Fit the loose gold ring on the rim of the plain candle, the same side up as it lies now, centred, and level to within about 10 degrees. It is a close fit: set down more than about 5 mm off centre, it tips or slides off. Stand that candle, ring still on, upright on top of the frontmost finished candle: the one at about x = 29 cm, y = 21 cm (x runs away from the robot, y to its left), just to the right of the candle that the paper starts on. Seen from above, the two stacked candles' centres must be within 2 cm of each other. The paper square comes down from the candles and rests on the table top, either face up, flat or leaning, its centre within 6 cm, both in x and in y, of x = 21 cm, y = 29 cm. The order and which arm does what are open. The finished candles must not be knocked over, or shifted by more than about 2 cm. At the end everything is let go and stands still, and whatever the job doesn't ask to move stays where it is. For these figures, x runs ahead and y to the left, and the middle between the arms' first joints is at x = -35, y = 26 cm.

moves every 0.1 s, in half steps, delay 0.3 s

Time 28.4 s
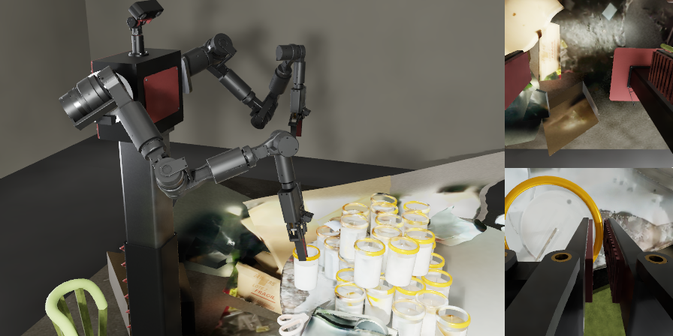C520 R537708633520598493464501407009e447638610 L547676821497600499468498405087e521648860

R499500498
R500496500
R498496501
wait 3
R502498499500500500515
R500500500500500500515
R500500500500500500514
R500500500500500500505
hold
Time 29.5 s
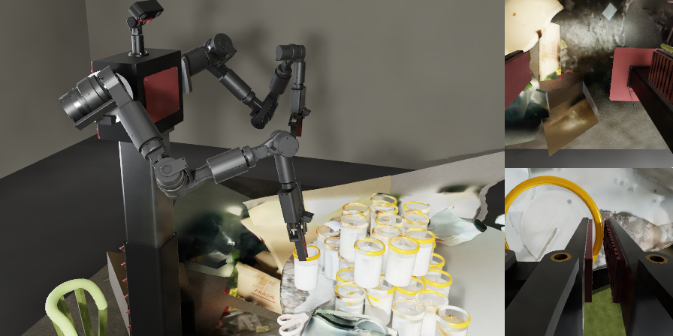C520 R537708633520598493464501407014e447638610 L547676821497600499468498405087e521648860

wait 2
R501474504497498499500
R502448506497496499500
R506456515493490498507
R507478523488486496507
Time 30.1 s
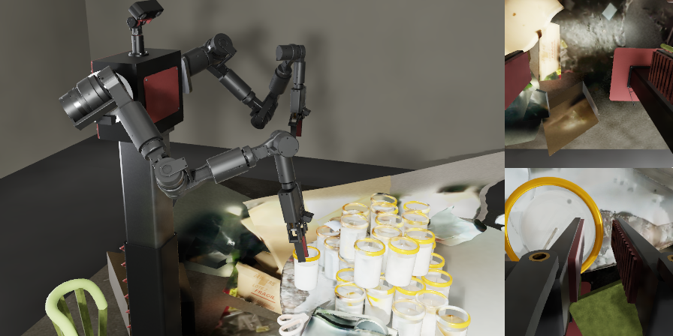C520 R536707633520598493464501407022e447638610 L547676821497600499468498405087e521648860

R506488528488484496505
R505490524490486497500
R505492524489486498506
R506494526486484497506
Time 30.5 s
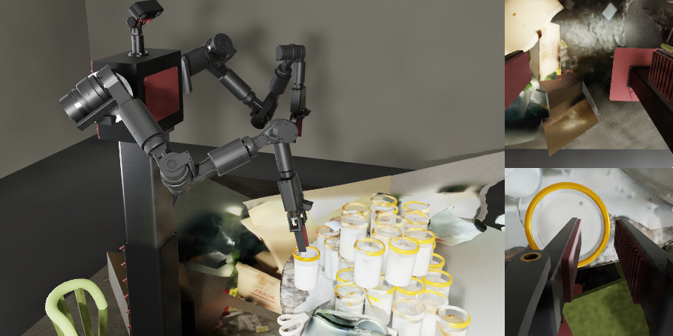C520 R537700636522597489471496404027e450635611 L547676821497600499468498405087e521648860

R507492529486482497505
R505494524490486497500
R507494523490488497506
R506496526488484496506
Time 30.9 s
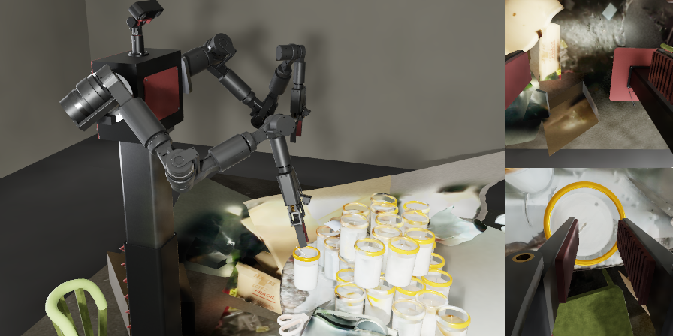C520 R538699641526595483482487403031e451634614 L547676821497600499468498405087e521648860

R507494529486482497505
R505496524489488498500
R505496524490488497506
R506494526489484498506
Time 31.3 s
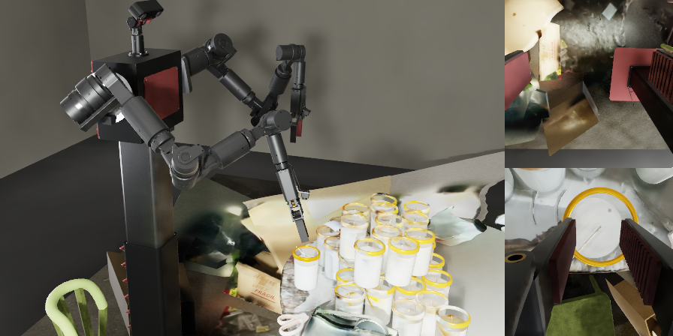C520 R539698646530593478492479403036e453634617 L547676821497600499468498405087e521648860

R506494528489484498505
R507494523490488497500
R505496524490486497507
R506498528488484496507
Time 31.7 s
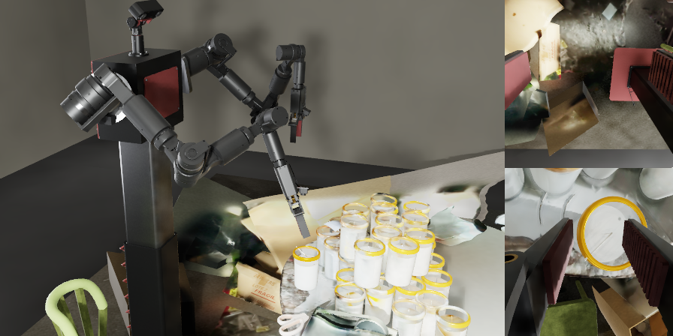C520 R540697651534590473502471404040e455633620 L547676821497600499468498405087e521648860

R507498529486484497505
R505496524489486498500
R507496523490486497506
R507498525488484496506
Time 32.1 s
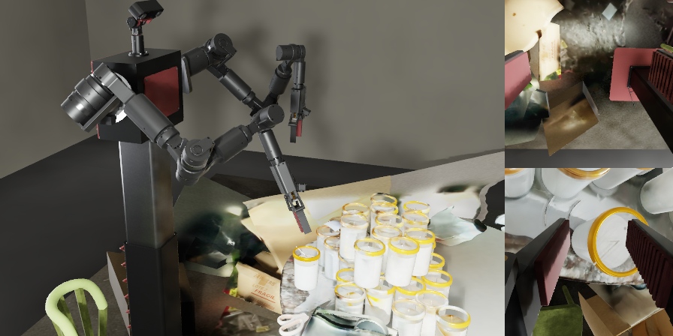C520 R541696656538587469511463408046e456633623 L547676821497600499468498405087e521648860

R507498529486484497505
R505498524490488497500
R507498523490486497507
R507500525486484497507
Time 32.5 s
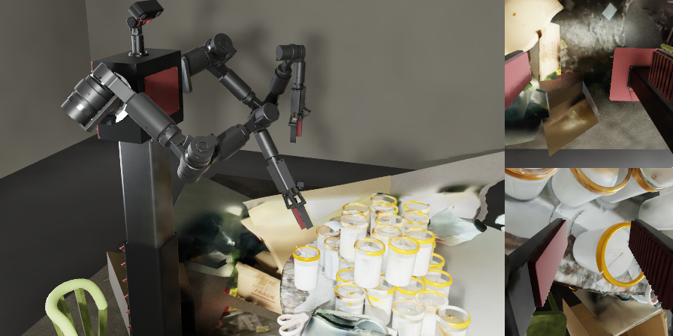C520 R542696661544583466520454413050e457632627 L547676821497600499468498405087e521648860

R509500529486484497505
R507500523490486497500
R507500523490486497507
R507500525489486498507
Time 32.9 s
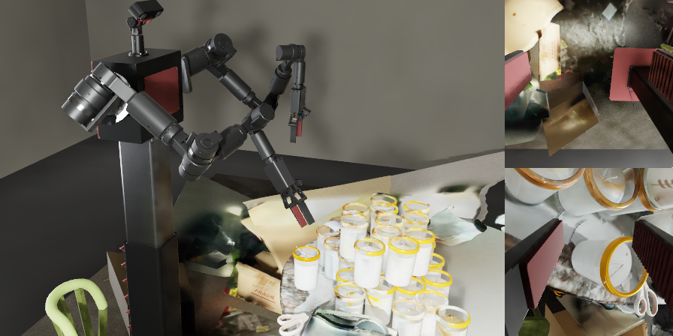C520 R544696666549579464528447420055e458632630 L547676821497600499468498405087e521648860

R509500529488484496506
R507500523490488497500e498508516
R506502521489488498507e498508518
R508502527488484496507
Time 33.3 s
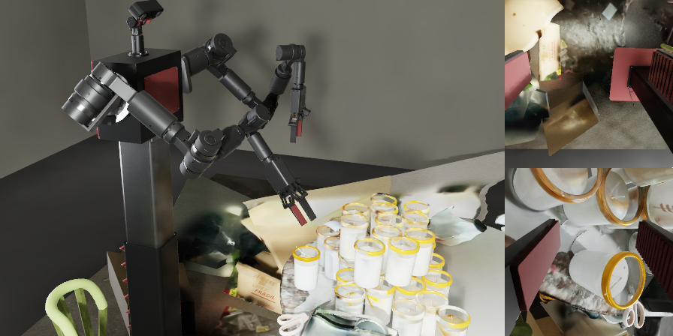C520 R545696671554575463535440428061e459632633 L547676821497600499468498405087e521648860

R509502529486482497506
R506502521490488497500
R507502523490488497507
R510502526487484499507
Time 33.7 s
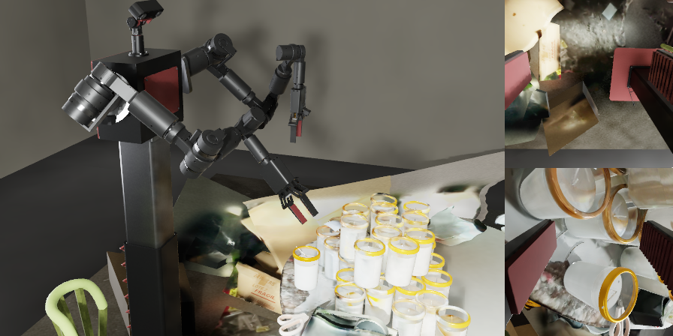C520 R547696675560571463541433438066e459633637 L547676821497600499468498405087e521648860

R508504527487484499506
R506502521490486497500
R505502519492488497507
R507502519490488497507
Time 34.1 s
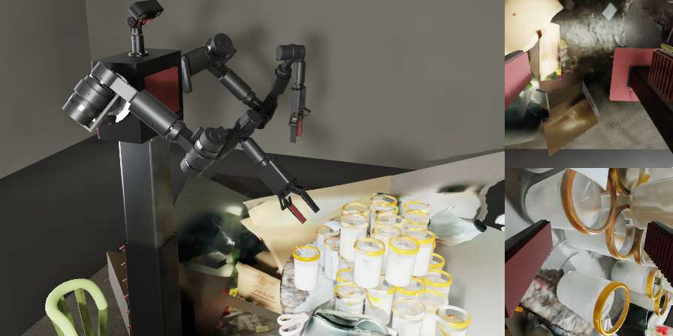C520 R549697680565567464546428448071e459632639 L547676821497600499468498405087e521648860

R506502521490488497506
R507502519493490498500
R506502515493492498500
R504500511495494498500
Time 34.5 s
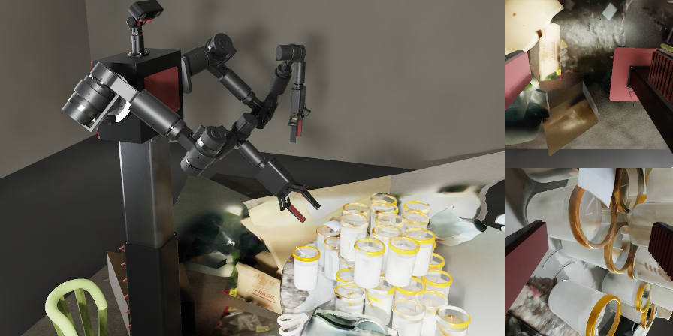C520 R550697684569563465549423458077e459632641 L547676821497600499468498405087e521648860

R502502512496494500507
R504502511494492500507
R504500511495492498505
R504500509495494498500
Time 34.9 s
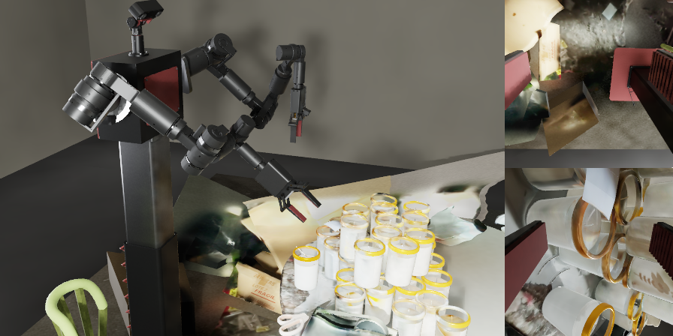C520 R551697687572561466550421464078e459632643 L547676821497600499468498405087e521648860

R504502509496496500500
R502502510497496499500
R501500508497496499500
R502500506496496500500
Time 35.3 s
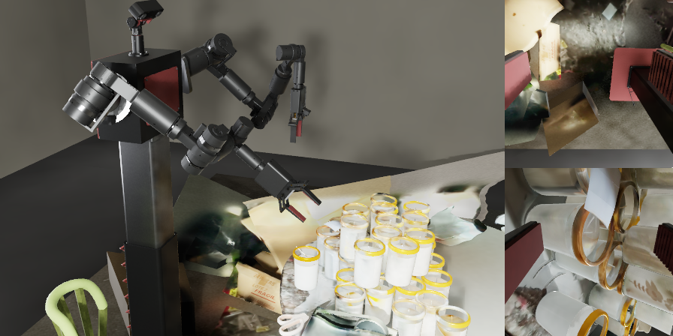C520 R552698689574559468551419470082e459632643 L547676821497600499468498405087e521648860

R502502506496496500500
R502500506
R502500506497496499500
R501500504
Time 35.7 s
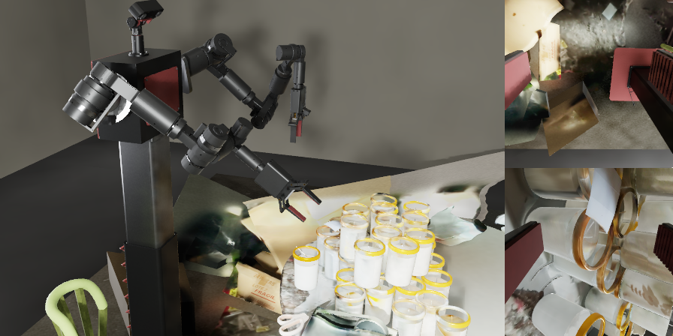C520 R552698690575558468551418473082e460632644 L547676821497600499468498405087e521648860

R501500504
R502500506498496501500
R502502506
R501500504497498499500
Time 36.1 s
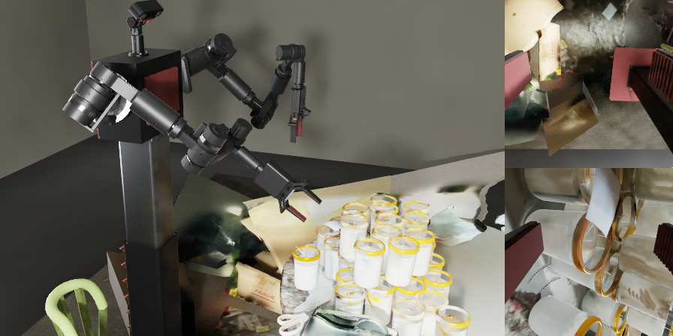C520 R553698691576557469551418475082e460632645 L547676821497600499468498405087e521648860

R502500506
R502500506497496499500
R502500506
hold
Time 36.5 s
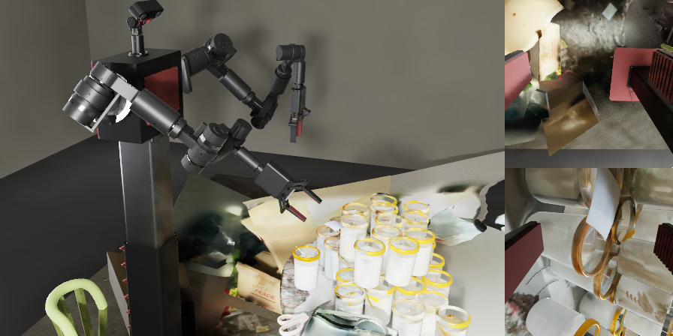C520 R553698692577556469552417478082e460632645 L547676821497600499468498405087e521648860

hold
hold
hold
hold
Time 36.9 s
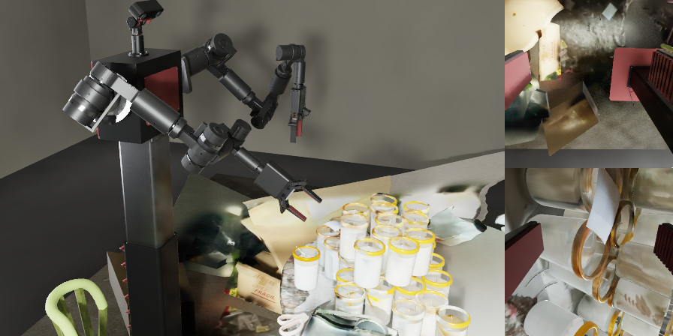C520 R553698693578556470552417479082e460632645 L547676821497600499468498405087e521648860

R506510498
R513518495
R516522492
R516522492
R514520492
R514520492
R516520492
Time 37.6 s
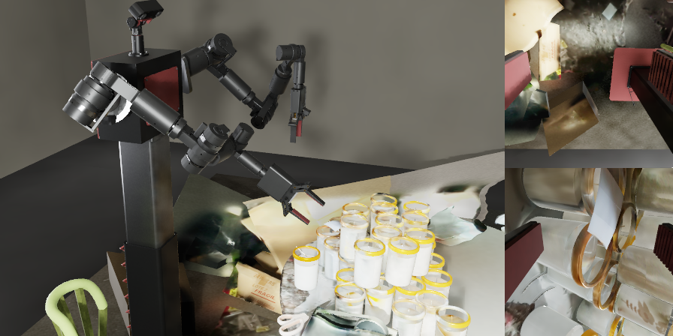C520 R556701692578555470551417480082e459633646 L547676821497600499468498405087e521648860

R514518492
R512518493
R511516496
R511514496
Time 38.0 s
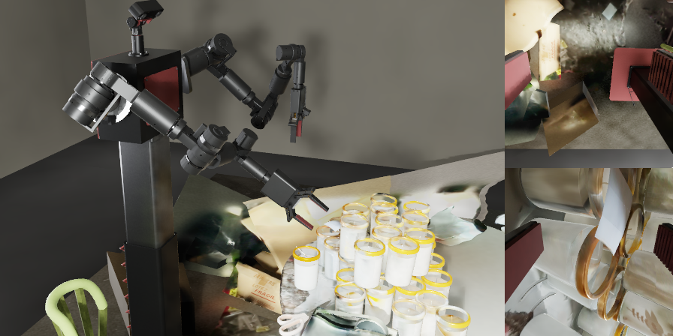C520 R559705691578555470552417481082e459633646 L547676821497600499468498405087e521648860

R510512494
R509512495
R507510497
R506510498
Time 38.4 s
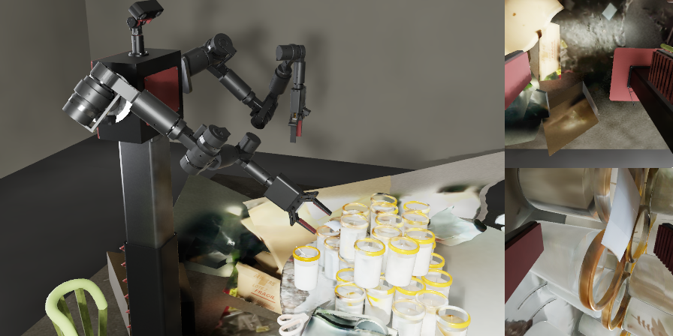C520 R562708690578555470552417481082e458634647 L547676821497600499468498405087e521648860

R506508498
R506508498
R506508498
R503506497
